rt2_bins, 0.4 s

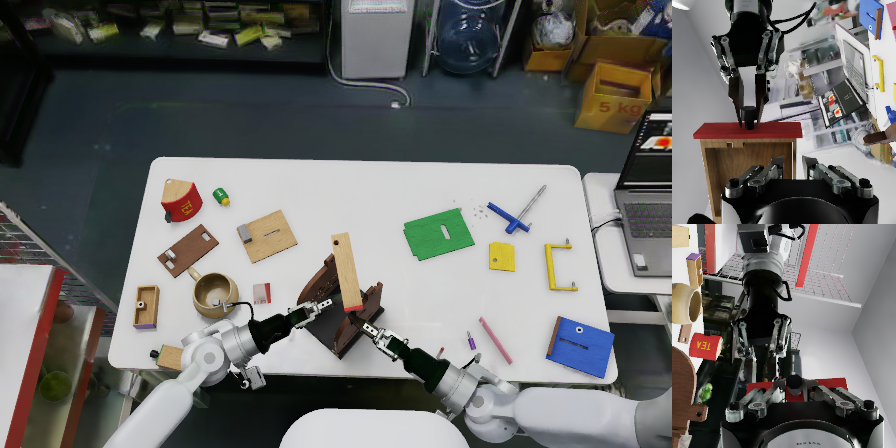R 378 -16 321, 54 84 8, -20 4 98, 18. L 435 5 288, 43 -89 14, 29 0 -96, 20. Camera 48 -13 1338, 46 3 -89, 3 -100 -2

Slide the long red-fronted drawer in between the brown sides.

0 128 128 128 128 128 128 255 132 120 129 129 128 125 199
